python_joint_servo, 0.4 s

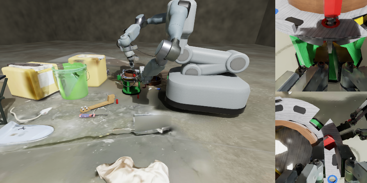R joints 21 80 -85 82 -3 32 -68, 356 13 234, -24 -6 -97, -21 98 -1, 15. L joints 53 -40 39 -93 -29 -12 0, 351 22 152, 51 -74 -44, -83 -56 -3, 7. Camera 43 1275 603, 20 -89 -40, -98 -22 0
right.servo_j([0.367, 1.397, -1.486, 1.429, -0.046, 0.552, -1.192])
right.gripper.move(0.015)
left.servo_j([0.930, -0.700, 0.674, -1.618, -0.510, -0.206, -0.004])
left.gripper.move(0.007)

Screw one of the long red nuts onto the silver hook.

right.servo_j([0.382, 1.396, -1.484, 1.443, -0.027, 0.552, -1.206])
right.gripper.move(0.000)
left.servo_j([0.931, -0.700, 0.674, -1.620, -0.510, -0.212, -0.004])
left.gripper.move(0.000)
